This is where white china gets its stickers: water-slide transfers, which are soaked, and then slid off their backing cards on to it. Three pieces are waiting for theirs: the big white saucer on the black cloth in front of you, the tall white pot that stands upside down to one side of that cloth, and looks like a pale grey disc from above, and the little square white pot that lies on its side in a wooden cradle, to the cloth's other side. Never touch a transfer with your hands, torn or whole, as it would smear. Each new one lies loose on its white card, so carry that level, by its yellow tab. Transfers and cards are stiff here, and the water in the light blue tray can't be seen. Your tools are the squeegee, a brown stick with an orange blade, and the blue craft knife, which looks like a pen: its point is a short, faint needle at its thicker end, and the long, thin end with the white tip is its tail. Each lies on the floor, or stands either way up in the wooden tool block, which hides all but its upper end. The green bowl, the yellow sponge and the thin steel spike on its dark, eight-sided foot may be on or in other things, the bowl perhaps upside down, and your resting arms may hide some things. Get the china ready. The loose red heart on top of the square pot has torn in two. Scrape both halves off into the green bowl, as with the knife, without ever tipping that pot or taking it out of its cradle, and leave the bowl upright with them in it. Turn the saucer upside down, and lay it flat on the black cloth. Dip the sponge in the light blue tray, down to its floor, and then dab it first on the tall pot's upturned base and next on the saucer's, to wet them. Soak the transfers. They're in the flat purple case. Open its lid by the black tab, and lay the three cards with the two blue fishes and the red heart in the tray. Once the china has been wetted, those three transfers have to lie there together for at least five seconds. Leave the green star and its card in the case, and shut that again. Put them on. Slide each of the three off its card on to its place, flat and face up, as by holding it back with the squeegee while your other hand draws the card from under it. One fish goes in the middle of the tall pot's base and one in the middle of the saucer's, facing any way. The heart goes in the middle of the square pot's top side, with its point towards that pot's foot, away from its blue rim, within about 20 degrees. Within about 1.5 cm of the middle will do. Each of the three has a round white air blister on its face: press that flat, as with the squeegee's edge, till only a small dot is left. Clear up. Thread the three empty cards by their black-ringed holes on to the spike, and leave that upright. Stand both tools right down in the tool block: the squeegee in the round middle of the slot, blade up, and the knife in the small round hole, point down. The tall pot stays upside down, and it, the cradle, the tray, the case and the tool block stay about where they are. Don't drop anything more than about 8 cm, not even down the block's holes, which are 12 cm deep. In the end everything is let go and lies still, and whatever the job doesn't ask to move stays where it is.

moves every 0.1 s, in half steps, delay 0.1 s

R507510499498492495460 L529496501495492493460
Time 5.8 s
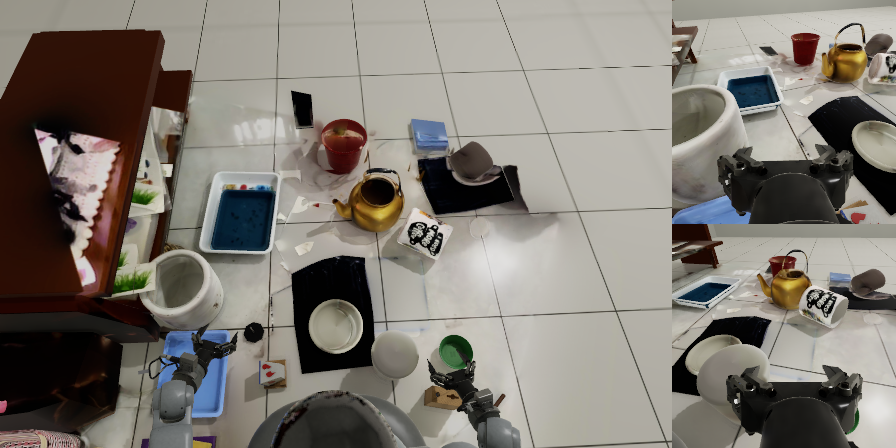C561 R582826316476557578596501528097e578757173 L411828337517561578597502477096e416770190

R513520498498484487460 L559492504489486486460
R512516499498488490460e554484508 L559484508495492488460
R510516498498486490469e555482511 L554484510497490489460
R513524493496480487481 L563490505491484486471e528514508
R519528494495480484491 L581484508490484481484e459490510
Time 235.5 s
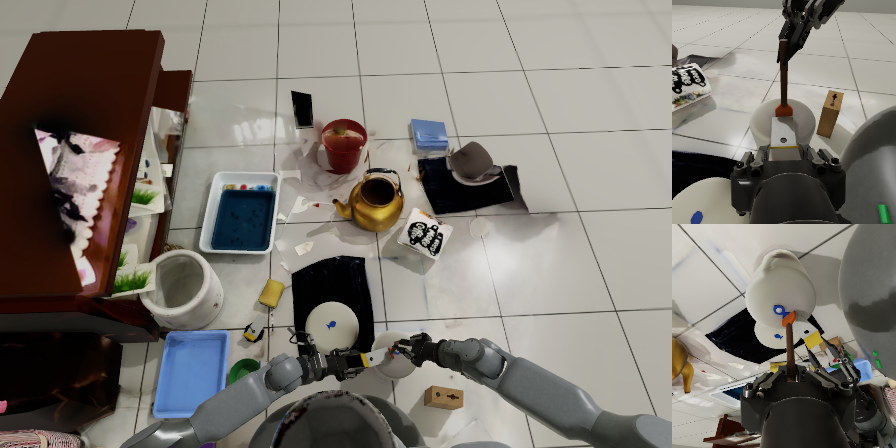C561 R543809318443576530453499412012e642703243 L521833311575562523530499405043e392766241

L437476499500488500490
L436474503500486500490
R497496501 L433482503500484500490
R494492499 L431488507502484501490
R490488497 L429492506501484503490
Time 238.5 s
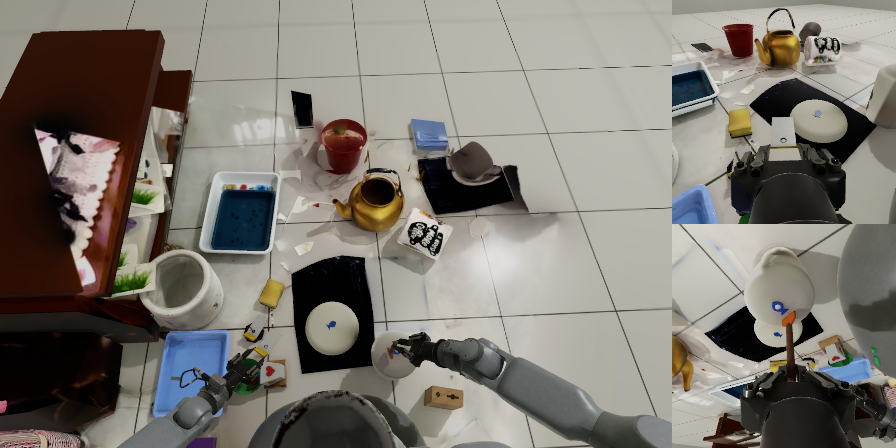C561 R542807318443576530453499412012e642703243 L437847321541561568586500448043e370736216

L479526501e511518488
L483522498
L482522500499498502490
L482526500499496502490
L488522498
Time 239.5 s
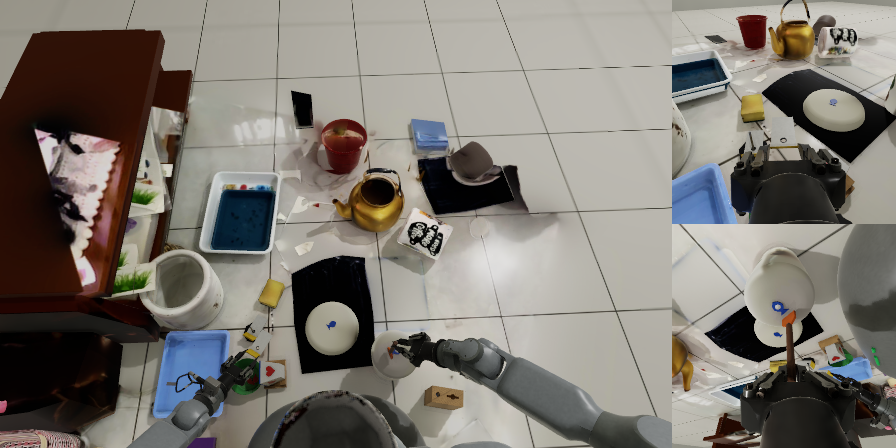C561 R542807318443576530453499412012e642703243 L431856321538561570588500453043e374743214

L495510497
L497508496
L498504499
L499504497
L499504497
L499504497
L499504497
L499504497
L499504497
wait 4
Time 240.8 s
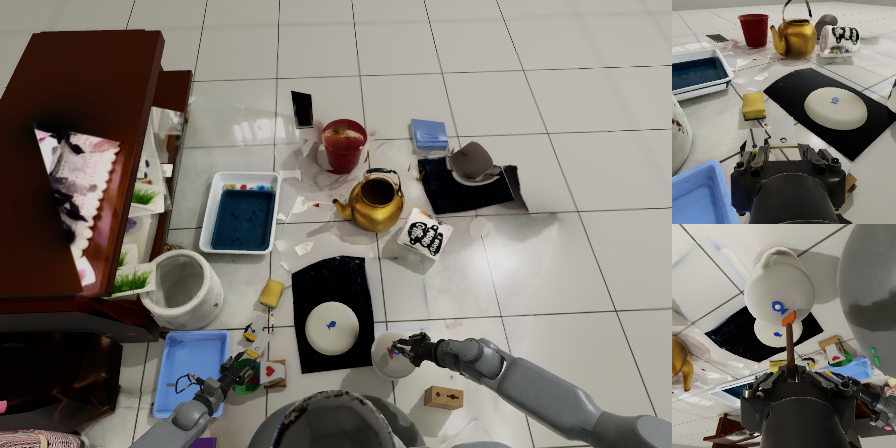C561 R542807318443576530453499412012e642703242 L430857321537561570588500453043e374744214

R505500503
R511500506
R512500511
R512498511
R512498511502500501490
R512500511
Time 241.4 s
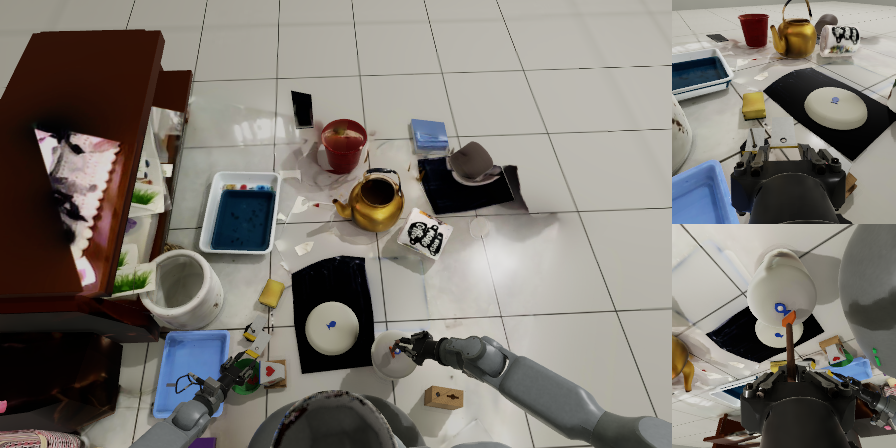C561 R544807319442576529453499412012e642702242 L430857321537561570588500453043e374744214

R513500509
R513500509
R512500511
R512504506
R510508503
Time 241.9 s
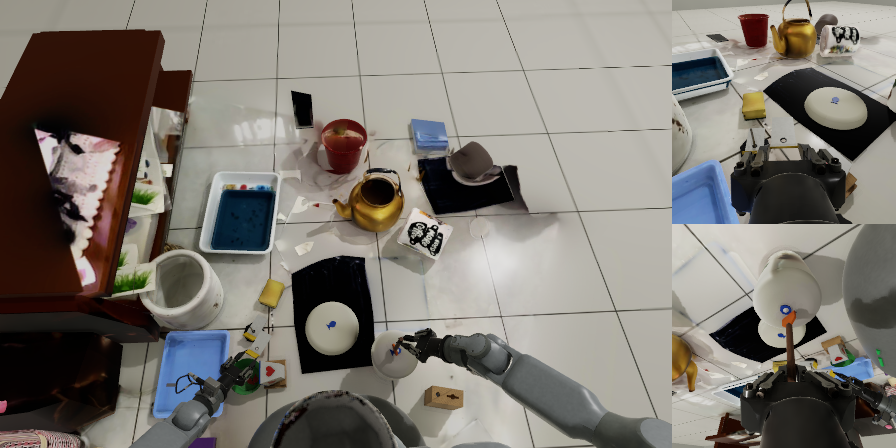C561 R546807321442576530453499412012e642702241 L430857321537561570588500453043e374744214

R509512500
R506514497
R505512496
R505512496
R505512496
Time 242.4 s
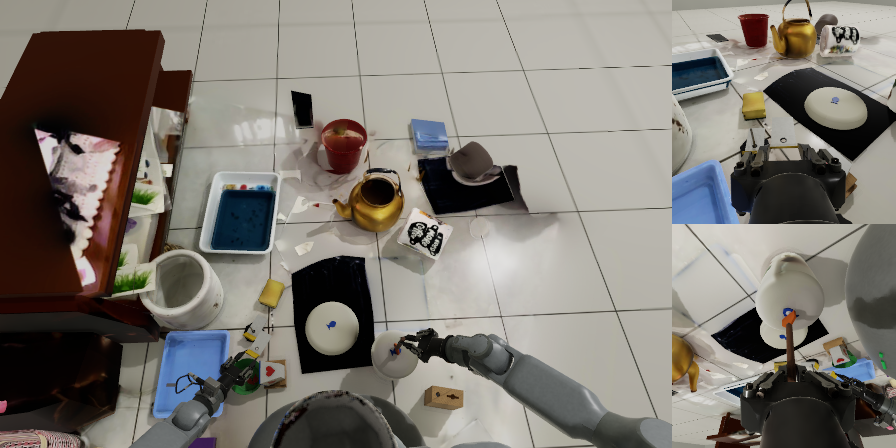C561 R548809321442576530453500412012e642702241 L430857321537561570588500453043e374744214

R505512496
R505512496
R505516496
R500500500500500500490
R500500500
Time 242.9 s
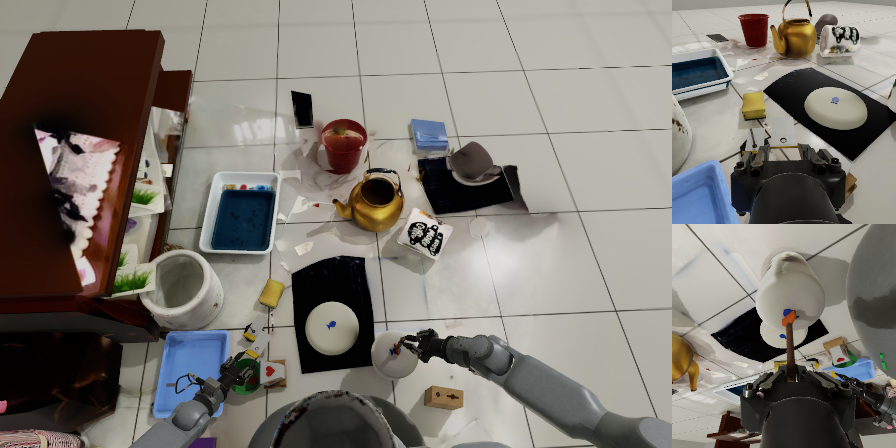C561 R548809321442575531453500412012e642702241 L430857321537561570588500453043e374744214

hold
hold
R500492500
R500482500
R492480498
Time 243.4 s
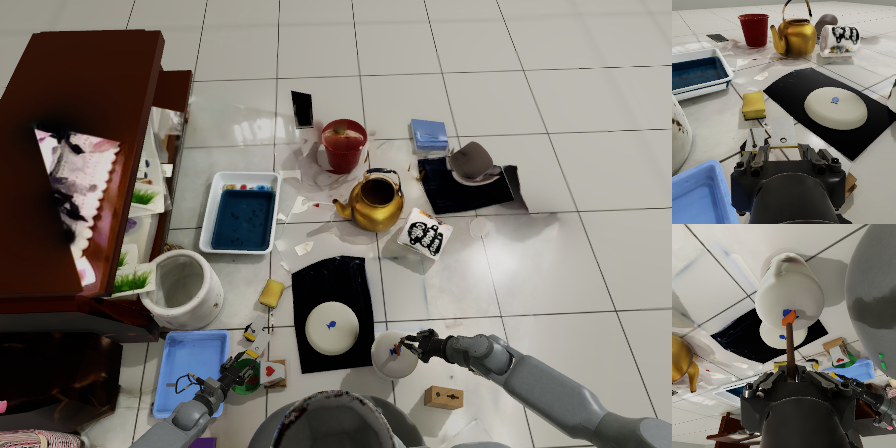C561 R548808321442576530453499412012e642702241 L430857321537561570588500453043e374744214

R486488497
R482492495
R484494496
R484494496
R484494496
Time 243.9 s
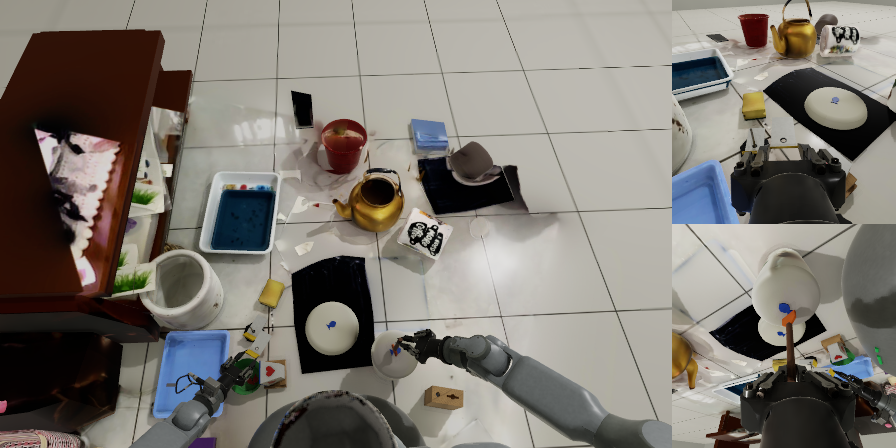C561 R545806320442576530453500412012e642702241 L430857321537561570588500453043e374744214

R483492498
R489494499
R495498502
hold
hold
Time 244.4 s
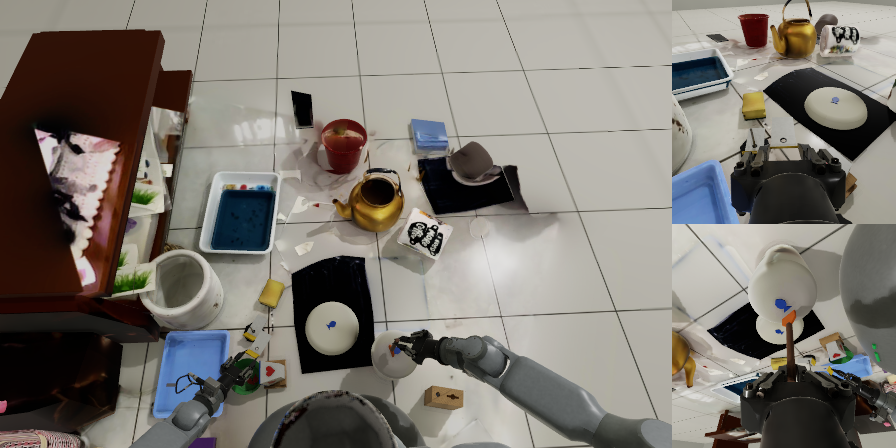C561 R543805319442576530453500412012e642702241 L430857321537561570588500453043e375744215

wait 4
L489502526
L475504552
L464502569
L464502565
L471504555
L481502537
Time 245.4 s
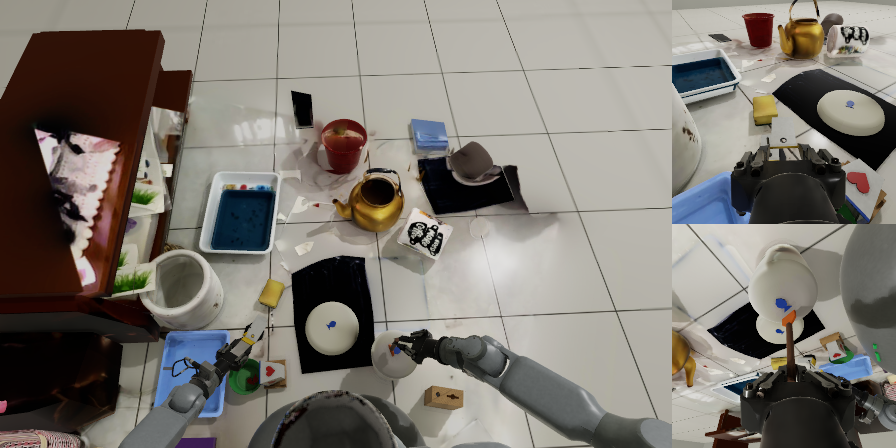C561 R543805319442575530453500412012e642702241 L424858335537561570588500453043e376749219

L484510526
L488516523
L489516521
L492508511
L496510503
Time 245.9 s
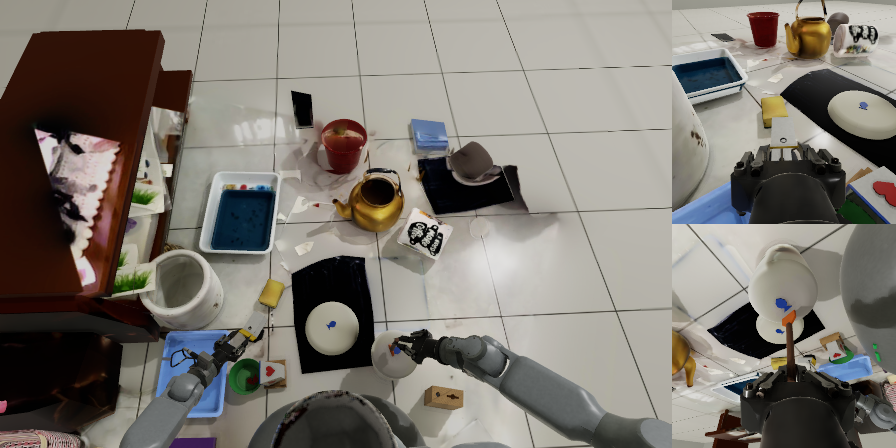C561 R543805319442575530453500412012e642702241 L421861340537561570589500453043e379753223

L500512500
L502514501
L499508502
L499512497
L499516497
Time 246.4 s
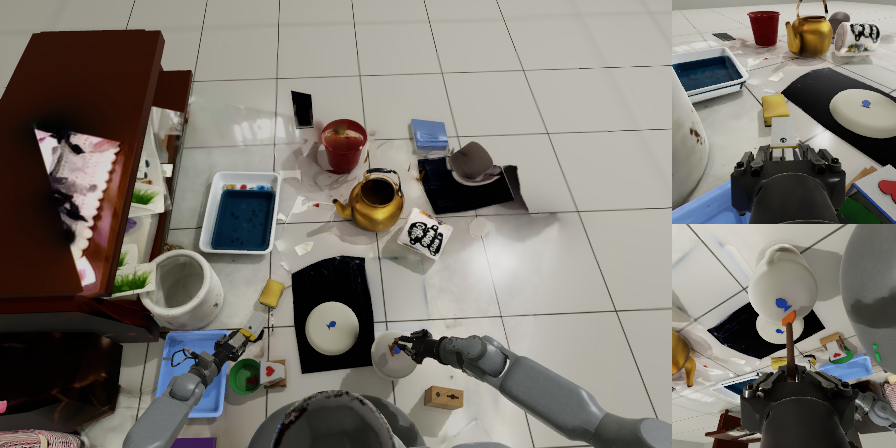C561 R543805319442575530453500412012e642702241 L421864340537561570588500453043e380754223

L501516498
L500508500
hold
hold
hold
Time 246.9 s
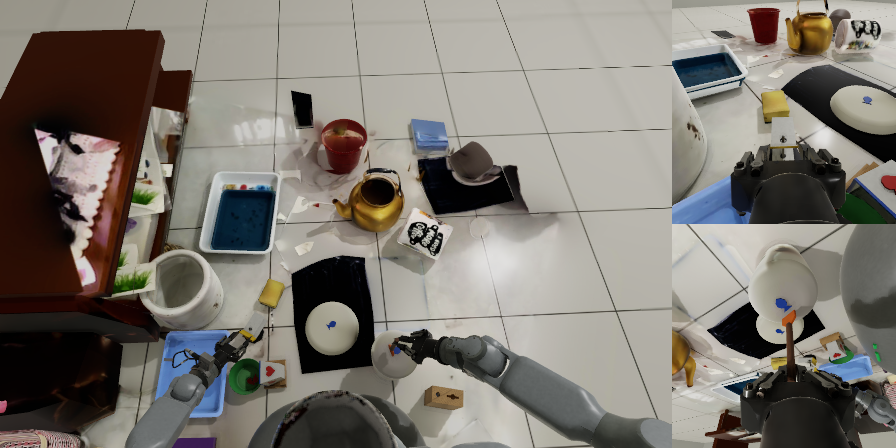C561 R543805319442575530453500412012e642702241 L421866340537561570588500453043e382756224

L500516500
L500530500
L499534497
L496520498
L497516501
L500518500
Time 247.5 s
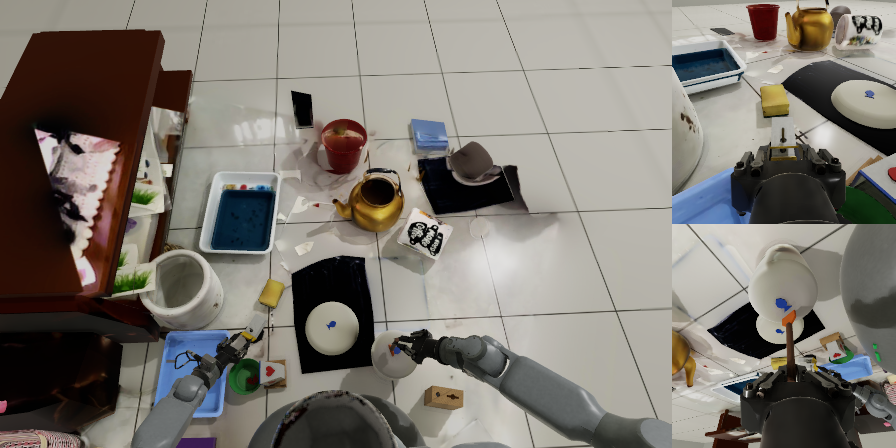C561 R543805319442575530453500412012e642702241 L421872340537561570588500453043e384759225

L500518500
L498516499
L497514501
L500514500
L500512500
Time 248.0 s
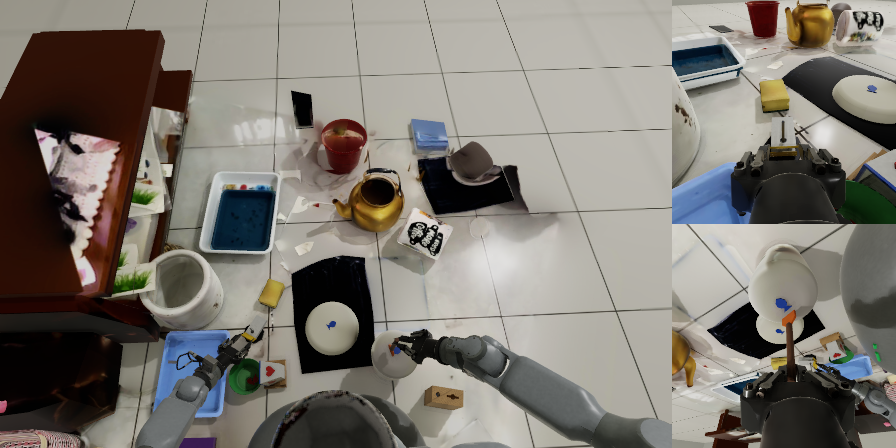C561 R543805319442575530453500412012e642702241 L421876340537561570588500453043e386762227

L500506500500498500514
L499502502500498500511
L500500500500500500508
hold
hold
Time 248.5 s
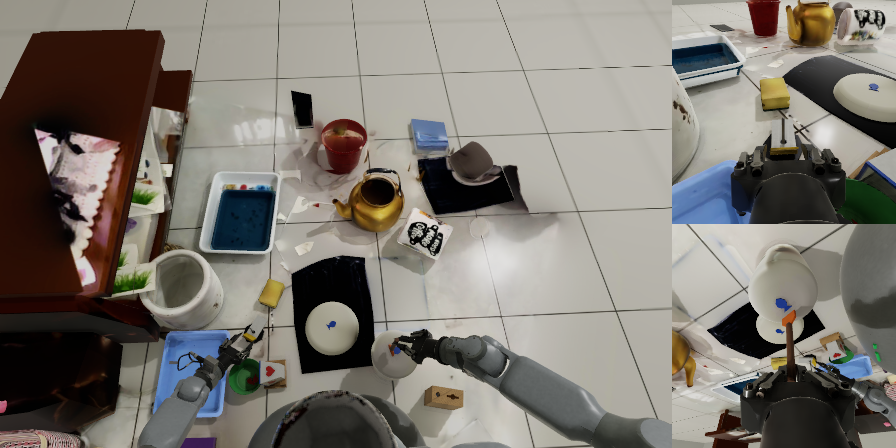C561 R543805319442575530453500412012e642703242 L421877340537561570589500454053e386761226

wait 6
R485498515497510501490 L492478480
R472496533495522502490 L485458459
R468492522497514501490 L490464468
R466492523499512502490 L529462492505502496483
R465494533496520503490 L554452505508502493483
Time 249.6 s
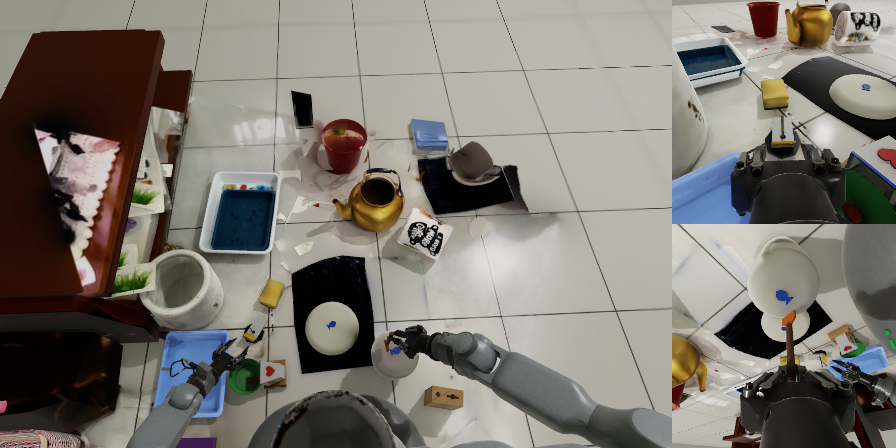C561 R538805325446576536441497419012e641705248 L420870334537560571588500453048e382756222

R456492536495522502490 L563448505510502494488
R469492520497512501490 L540466505506502497500
R467490521497510501490 L543468509505502496500
R470494532495520502490 L550462512506502497500
R456490538496522503490 L565454514507504495500
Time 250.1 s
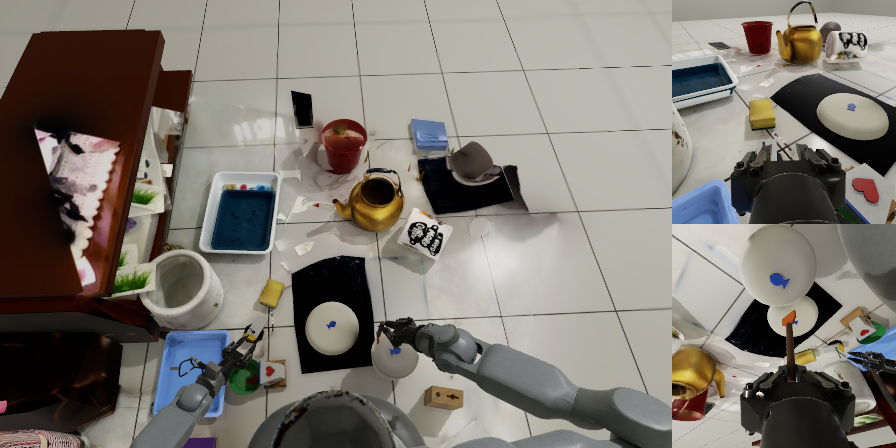C561 R531803333453578542427493432012e639710258 L432860336540555574588500452037e381755219

R470494523497512501490 L545470508505502496500
R467494519497510501490 L545468508505502496500e510508489
R472496533495520502490 L554464508507502495500e512510486
R456492536495522502490 L565452514510502494500
R469494525497514501490 L543468509505502496500
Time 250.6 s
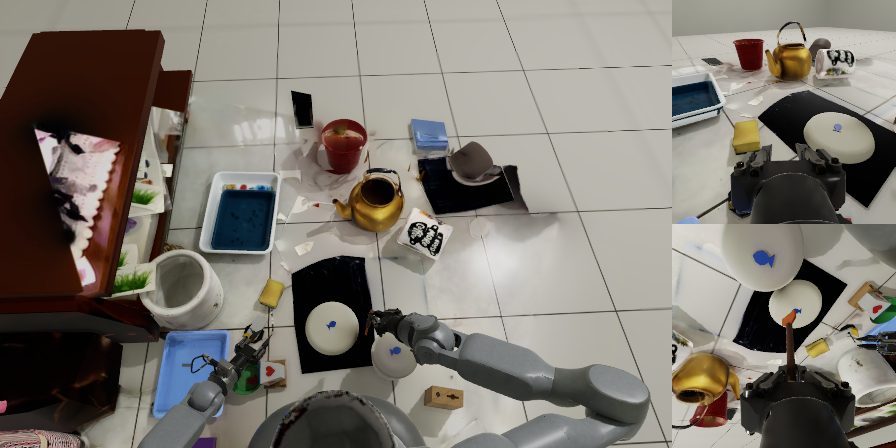C561 R524803341461580547416490447012e633717270 L444851339543549576587500450037e382756218

R465492524498512504490e474532536 L545468508505502496500
R469496533495520502490 L554462510507502495500
R457492539496522503490 L569454511508504493500
R466492525499514502490 L545470508505502496500
R467494524496514503490 L544466511505502496500
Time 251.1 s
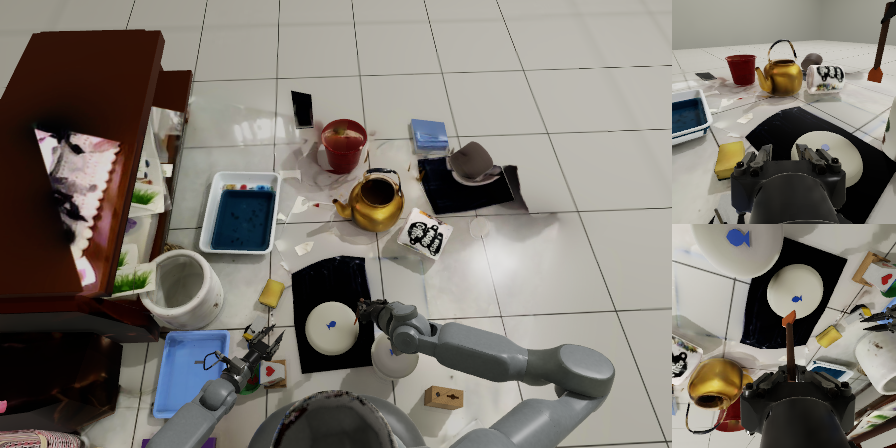C561 R517801348468580550409487461012e625724282 L456843341547544577586499448037e384758218

R467496533495520502490 L553462512507502495500
R458492541496522503490 L567450514510504494500e522522496
R468492526499514502490 L545468508505502496500
R473492522497510501490 L542466511505502496500
R475494526496514500490 L550462512507502495500
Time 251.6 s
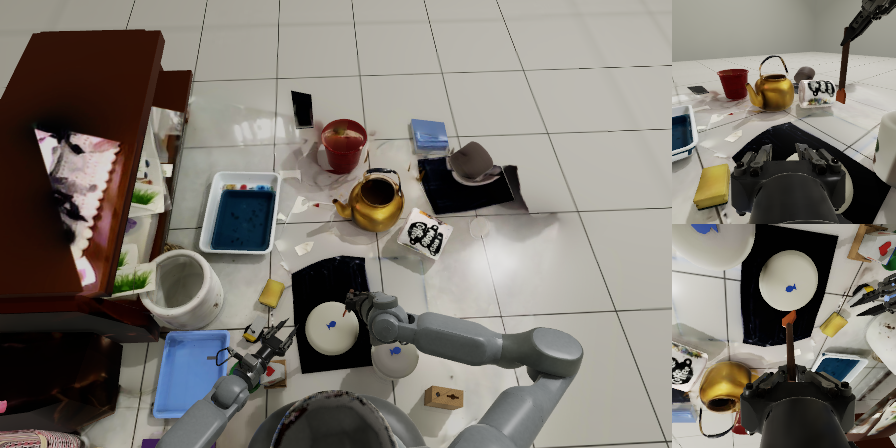C561 R511801355476583551404486477012e616730292 L467835343550539578584500446037e388762217

R469490533499516502490 L565452514508502493500
R476494519499510502490e469518520 L544468507505502496500
R489496508 L543466509506502497500
L552460513506502497500
L568452513508502493500
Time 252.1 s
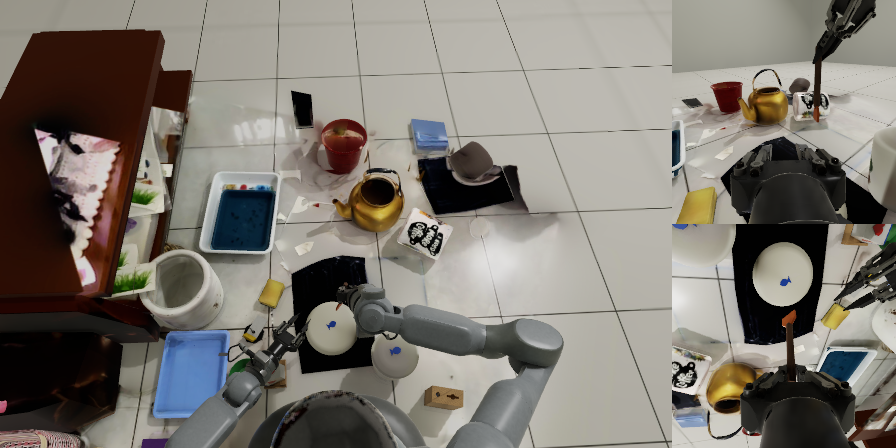C561 R507800360479583552402485485012e610732297 L480826346552533579583500445037e391765219

L543466509507502495500
L542468506505502496500
L548462512506502497500
L557456512507502495500
L543466509505502496500e526520502
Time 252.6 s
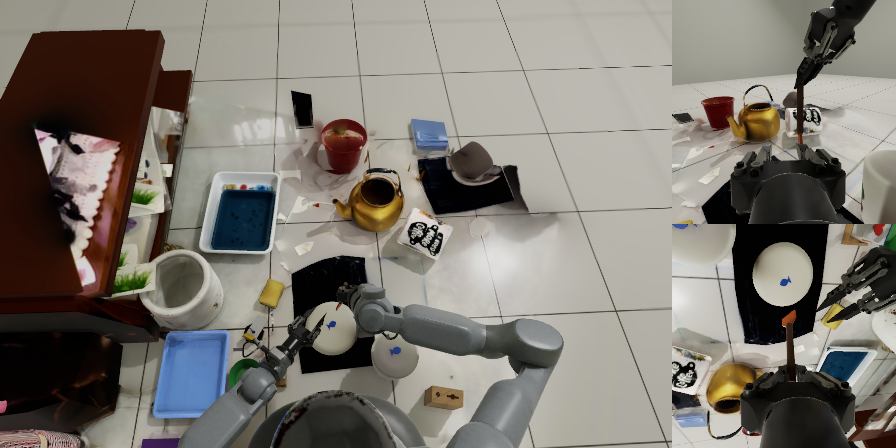C561 R507800360479583552402485485012e610732296 L493817349555526579582500443037e396770221

L535472507505502496500e522516500
L526476507
L521482507504500497500
L520482506
L516488504
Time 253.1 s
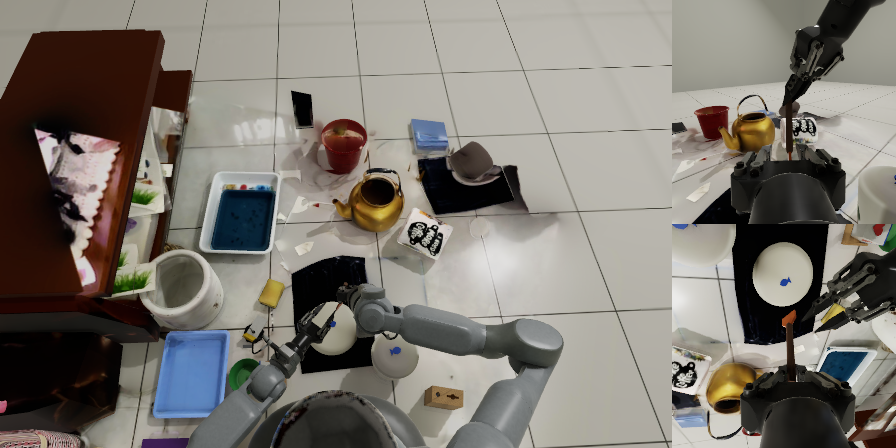C561 R507800359479583552402485485012e610732297 L498813350556523580582500442037e400772221

Re500488504 L514488503501502498500
Re502488505 L514486503
L514486503503500499500
L514488503
L511492501
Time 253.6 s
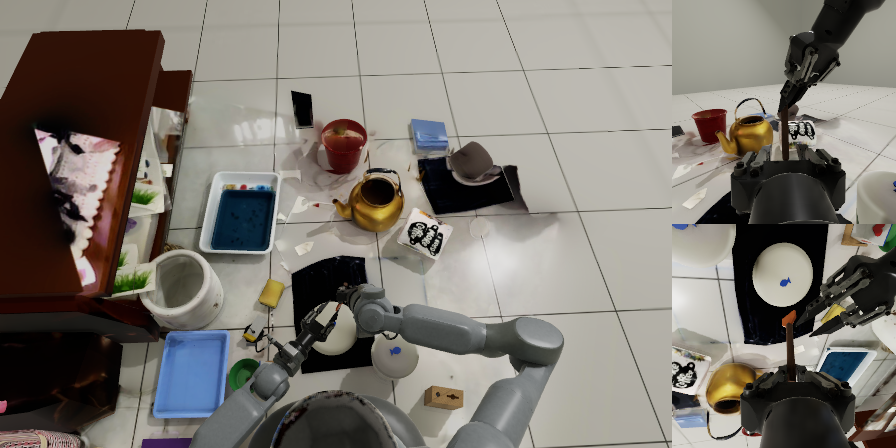C561 R506800359479583551402485485012e610731297 L501811350557522579581500442037e401773222

L504494502
L502496501
L502496501
L502496501
L502496501
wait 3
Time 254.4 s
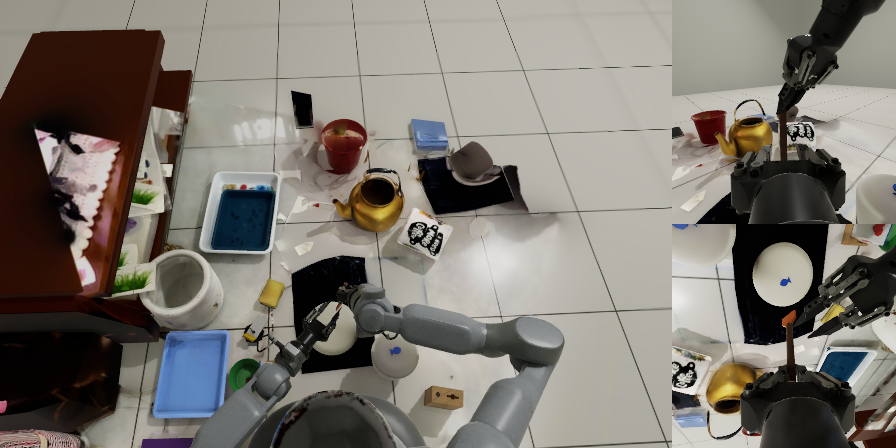C561 R507800359479583552402485485012e610731297 L502810350557522580581500442037e402774223

hold
L511502514
L520506526
L519508528
L509512514
L505510512
L507510513
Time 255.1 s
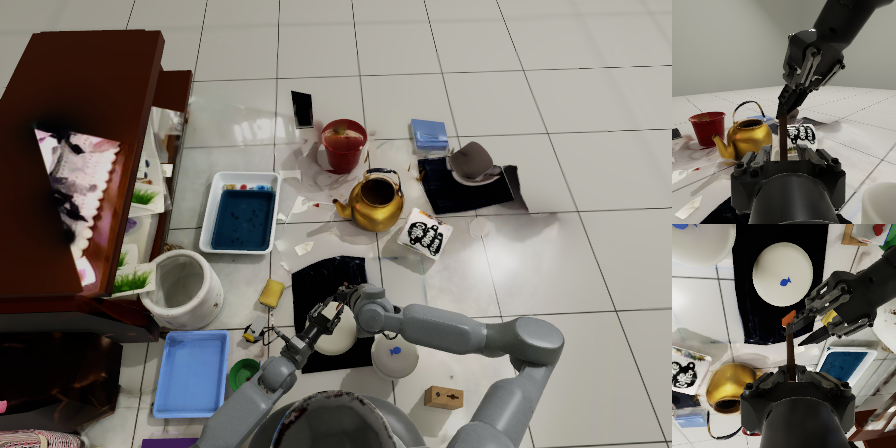C561 R507800359479583552402485485012e610731297 L505810356557521580582500442037e406776227

L509506514
L508508511
L508508511500502500500
L508510511
L505508512
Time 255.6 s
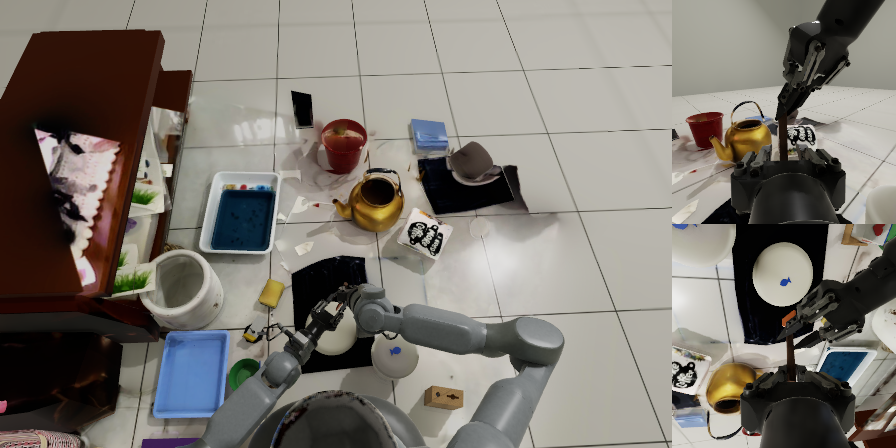C561 R507800359479583552402485485012e610731297 L508811359557521579581500442037e408778229

L503506506500500500463
L499506502500500500463
L498506499500500500475
L498506499500500500489
L498506499500500500489
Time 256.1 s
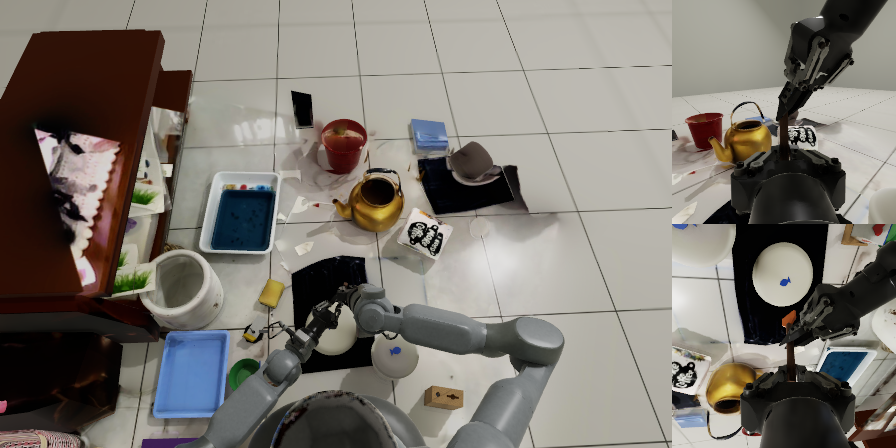C561 R507800359479583552402485485012e610731297 L508811360557520579581500442012e409778231

L498506499499500502489
L498506499
L498506499
L498506499
L498506499
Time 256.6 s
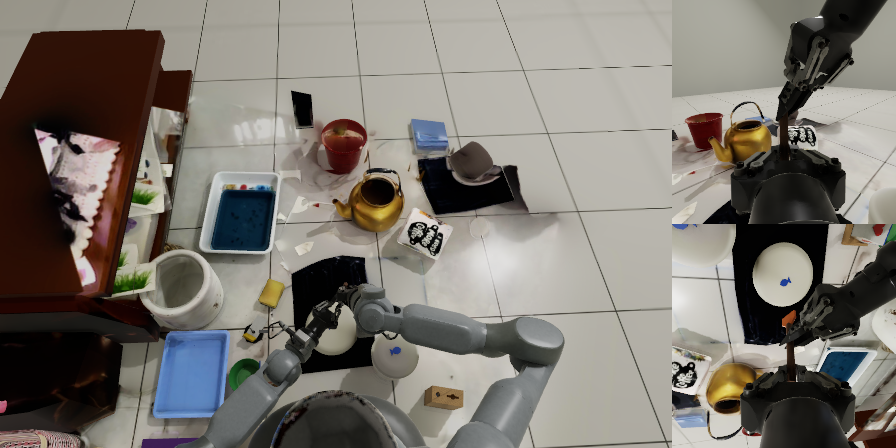C561 R507800359479583552402485485012e610731297 L508811360557520579581500442012e409778230

L498504499
L498504499
L498504499
L498504499
L498504499
L498504499
L498504499
L498504499
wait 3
R498500499500500500518
R498500499500500500518
R498500499500500500515
R498500499500500500505 L504490502
L504490502
L504492502
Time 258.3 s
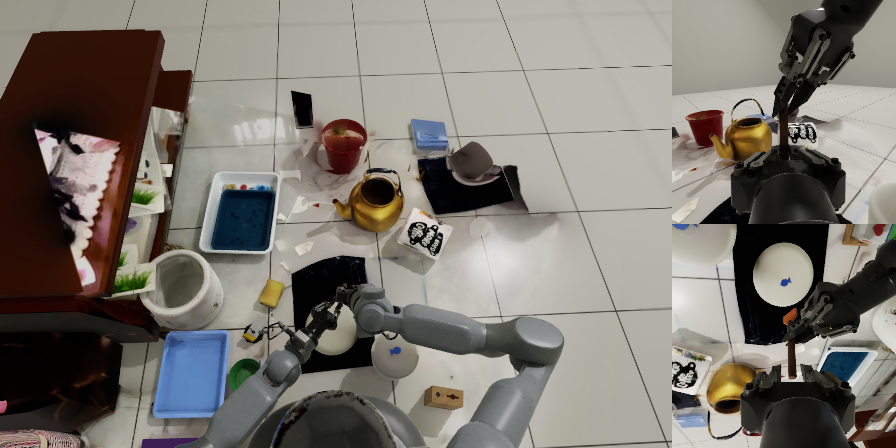C561 R507800359479583552402485485029e610731297 L508813360557522579581500442012e409778230

L504492502
R507476483499500502500 L502494501
R515452467498502504500 L503496499
R514456478 L502496501
R515478483498504517500
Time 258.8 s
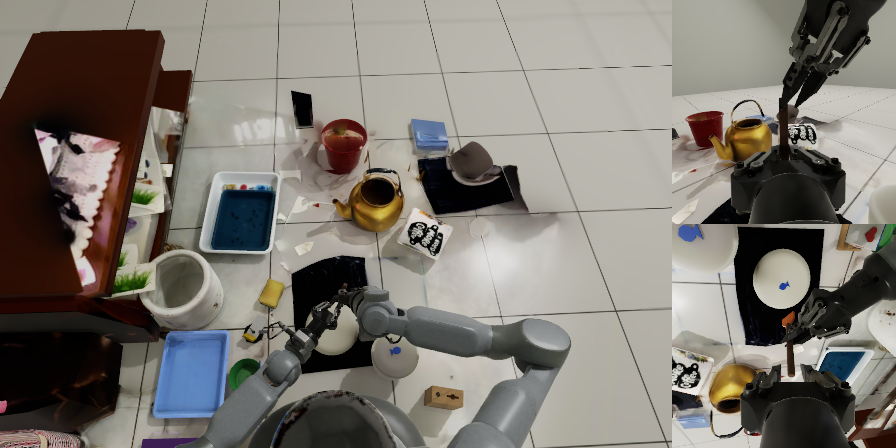C561 R508794355478583551402483486029e614729293 L508812360557521579581500442012e409778230

R520490479492508532500
R533504484490512533500 L502496501492498489490
R531512492490514533500 L502496501486494479490
R530518491490514533500 L500498500476490465490
R531518492490512533500 L501502498465488450490
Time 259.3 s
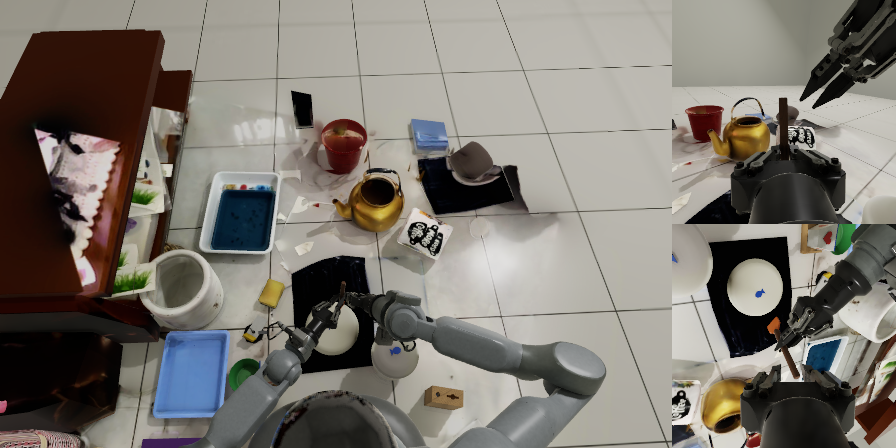C561 R511794351457577547412453496029e626727279 L509812360557521579582481446012e412779228

R531518493490512533500 L497500501456482437490
R534520495490514533500 L496504500447480428490
R531520493490514533500 L496504500443480423490
R532522494491512531500 L494502503442478420490
R531522493491512531500 L495502502443478423490
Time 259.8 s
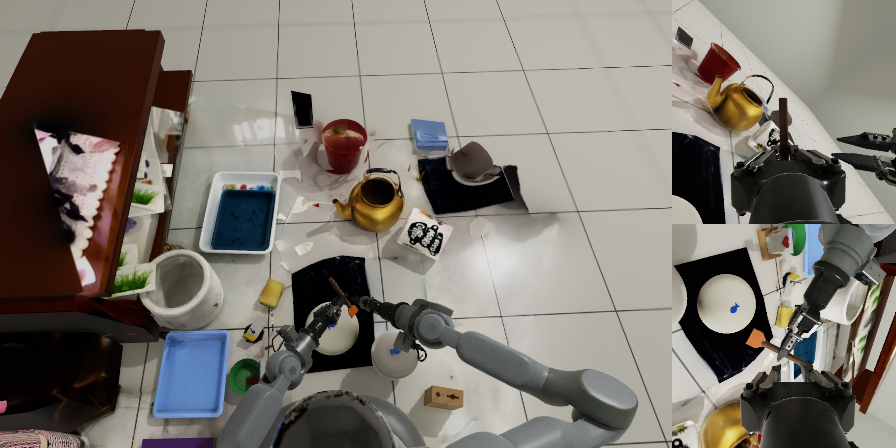C561 R515796348437563546432427508029e634724265 L509811360558520579550415485012e425783219

R531524492490512533500e514500456 L495506502444478426490
R530524491490512533500e511502461 L494502503453480435490
R530522495488514532500 L495502502459484445490e513500493
R528520494490512533500 L494504499470488462490e479498505
R527522491491510531500 L498502499484494478490
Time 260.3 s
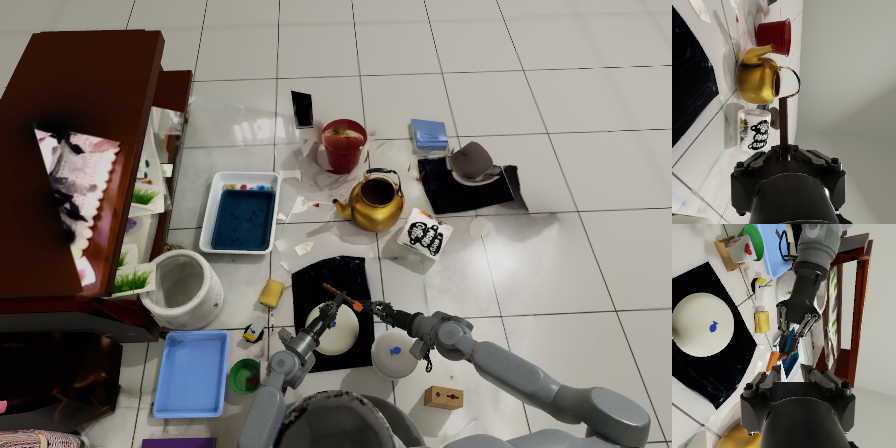C561 R520799346424544549461410520029e637724256 L508812360557522580496404529012e436785214

R522522493492506516500 L504498500493498487490
R516518495493506514500 Le464496513
R512510495494506520500 L496506498e450494519
R516520490492506520500 L501504498
R511514492495504513500 L504502497
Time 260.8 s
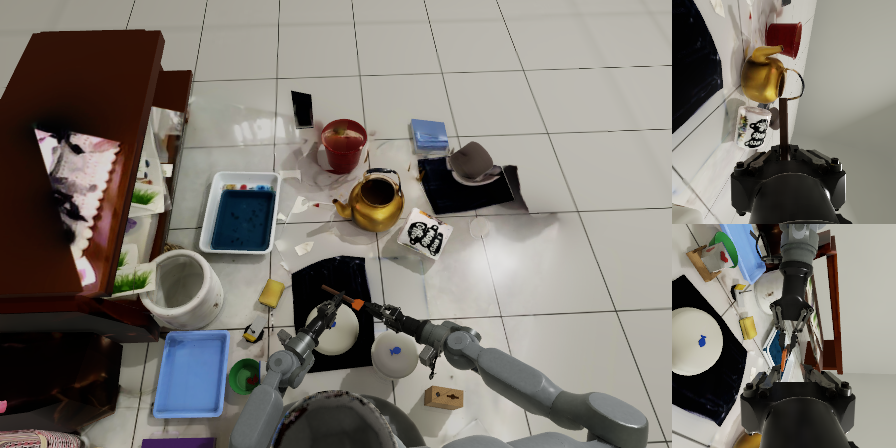C561 R524802345420532551480406527029e637726254 L508812360557521579491406531012e430784217

R510516494495506513500 Le473496513
R510512494493506519500 Le465494516
R509516491493504514500
R506510497497502505500
R502506496
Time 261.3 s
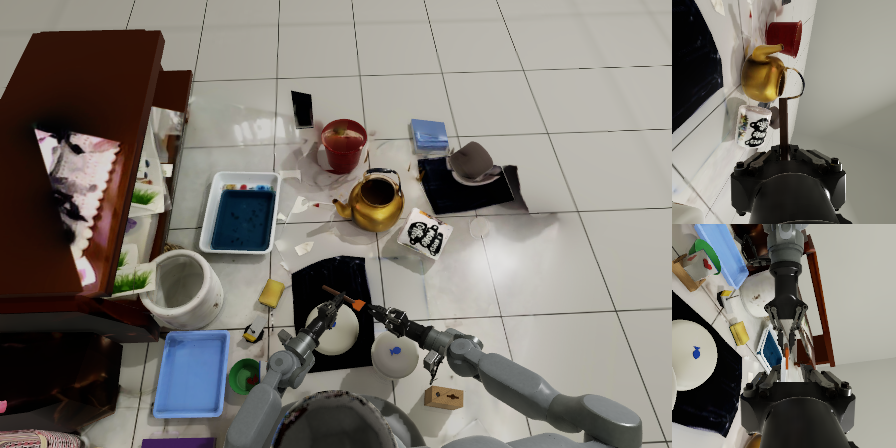C561 R525804344419525553491405531029e636728254 L508812360557521579491406531012e426783218

R502504496
R502504496
R502504496
R502504496
R501504498
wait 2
